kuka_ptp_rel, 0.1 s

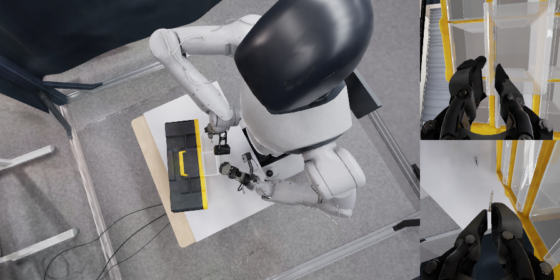R joints 5 -61 -27 -134 -24 40 78, 213 -95 241, 17 -6 -98, 93 -31 18, 4. L joints 104 -61 -54 -82 175 54 8, 241 68 192, 63 -77 15, 17 -5 -98, 10. Camera 323 128 1244, -8 -19 -98, -90 43 -1

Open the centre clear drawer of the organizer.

R: PTP_REL {A1 2.19, A2 -1.07, A3 -1.85, A4 0.00, A5 3.35, A6 0.88, A7 -3.06}
R: GRIP(0.0)
L: PTP_REL {A1 1.54, A2 -1.55, A3 -2.67, A4 -0.12, A5 0.00, A6 0.13, A7 2.87}
L: GRIP(0.0)
